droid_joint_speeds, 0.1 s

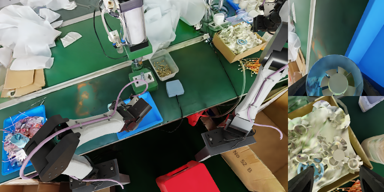R joints -41 123 111 -52 -11 -20, 415 -631 156, 46 -15 -88, -32 -95 0, 53. L joints -61 93 44 -29 -53 7, 252 136 87, 76 28 -58, -50 -32 -80, 51. Camera -110 30 809, 46 -3 -89, -26 -96 -10

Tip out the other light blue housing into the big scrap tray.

[0.00, 0.00, 0.00, 0.00, 0.00, 0.00, 0.41, 0.04, 0.01, -0.01, 0.05, 0.11, 1.16, 0.51]
